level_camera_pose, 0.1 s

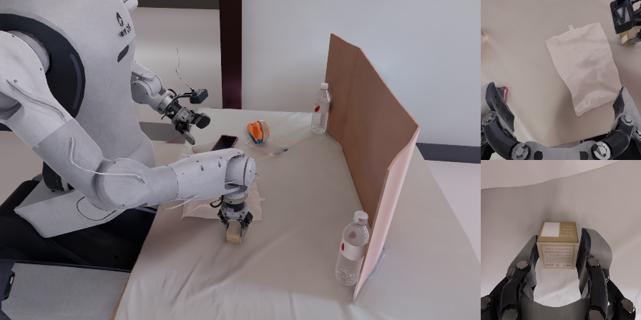R -14 798 766, 1 100 9, 98 1 -22, 45. L -125 622 1034, 76 60 -24, -28 -3 -96, 126. Camera 827, 0 57 82, 100 0 0
R497699442501600509598501478045 L469656509576560476472497404126

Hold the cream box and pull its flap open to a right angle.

R497699442501600509598501478040
